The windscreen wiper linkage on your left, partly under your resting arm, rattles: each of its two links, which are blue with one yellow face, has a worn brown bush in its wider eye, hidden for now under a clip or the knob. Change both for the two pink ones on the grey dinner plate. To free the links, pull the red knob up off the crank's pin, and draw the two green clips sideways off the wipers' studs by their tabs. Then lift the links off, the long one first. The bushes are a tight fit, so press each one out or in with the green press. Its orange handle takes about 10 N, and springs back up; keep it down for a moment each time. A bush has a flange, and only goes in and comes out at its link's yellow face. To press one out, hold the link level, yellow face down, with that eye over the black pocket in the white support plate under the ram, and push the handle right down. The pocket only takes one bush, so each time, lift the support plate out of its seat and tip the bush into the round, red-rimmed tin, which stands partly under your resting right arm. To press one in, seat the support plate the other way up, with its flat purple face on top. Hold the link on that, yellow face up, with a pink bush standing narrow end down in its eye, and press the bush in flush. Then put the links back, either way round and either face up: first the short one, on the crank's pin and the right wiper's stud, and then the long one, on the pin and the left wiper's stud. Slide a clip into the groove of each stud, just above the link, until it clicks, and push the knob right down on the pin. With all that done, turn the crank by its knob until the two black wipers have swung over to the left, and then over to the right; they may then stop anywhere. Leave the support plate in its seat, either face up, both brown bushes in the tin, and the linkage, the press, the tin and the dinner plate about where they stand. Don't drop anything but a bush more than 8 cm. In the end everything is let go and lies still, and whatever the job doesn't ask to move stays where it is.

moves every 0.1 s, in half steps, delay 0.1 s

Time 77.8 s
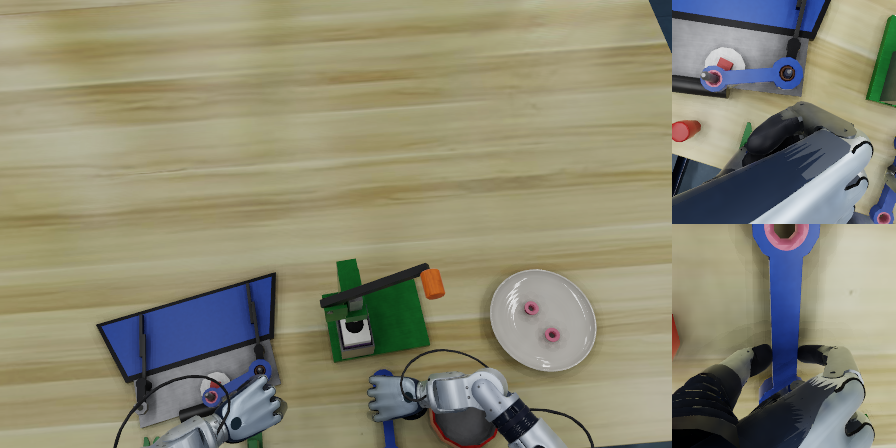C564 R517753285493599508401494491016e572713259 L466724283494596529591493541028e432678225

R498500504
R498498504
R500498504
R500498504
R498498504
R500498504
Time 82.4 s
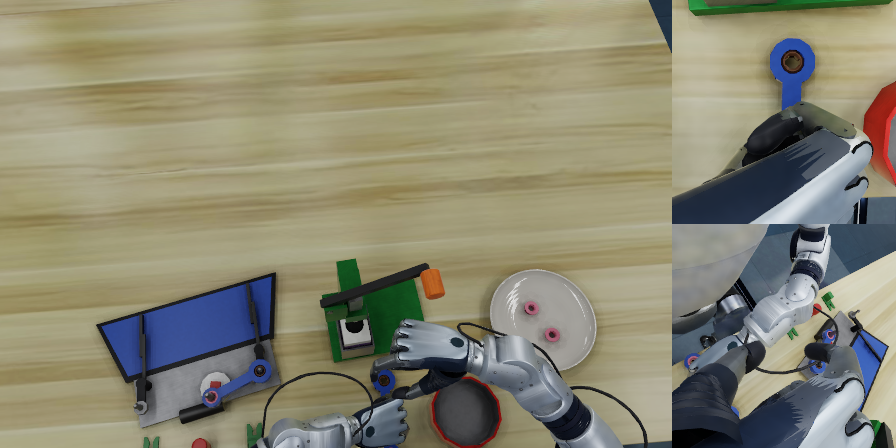C564 R513682285433558455427456552027e582699264 L515749279503597526599494509028e452715247

R505432518475512517500 L510498493
R507428522471514522500 L510496493
R507442520477514517500 L510496493
R511448525473514518500 L508496496
R514444533469516520500 L506496498
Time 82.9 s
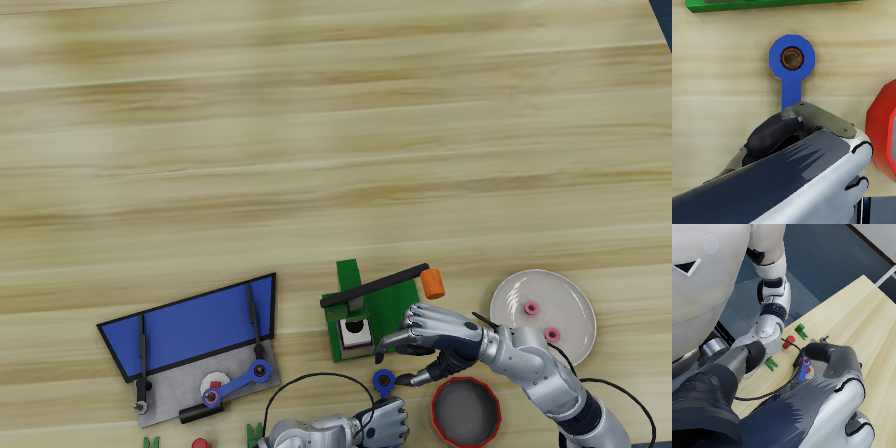C564 R513669287424542451436457564027e583695266 L516750279503597526600494508028e452715247

R517438545463518524500 L504496498
R519442555461520524500 L502498500
R521452557461520524500 L502498500
R521456559461520526500
R521464559461520526500
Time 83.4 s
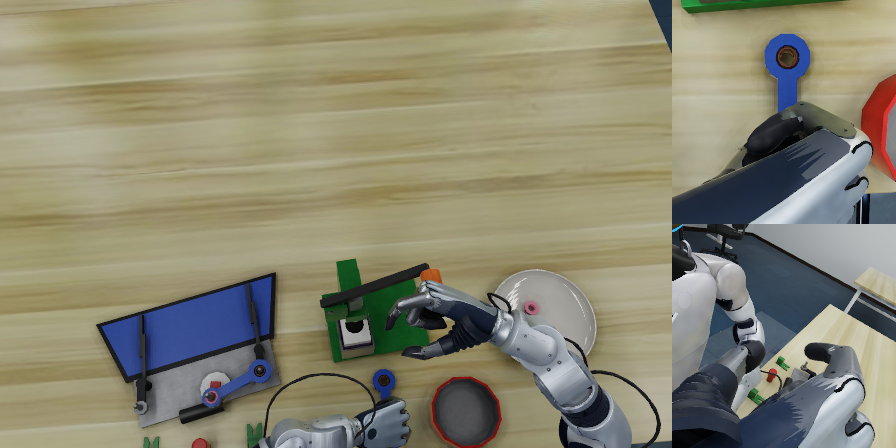C564 R516657295413513452451468581027e582692269 L516749279504596526600494507028e452715247

R521470559461520524500
R516482543473514516500
R516490539477512515500
R516492537479512515500
R516492537477514515500
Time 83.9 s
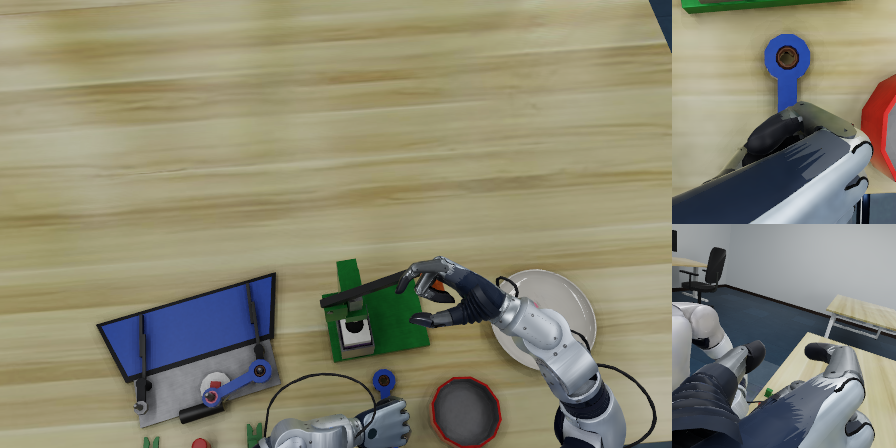C564 R519654303409494459461479589027e581692271 L516749279504596526600494507028e452715247

R514496529483512511500
R511500525486510509500
R511502525486508509500
R511504525484508509500
R511504525484510509500
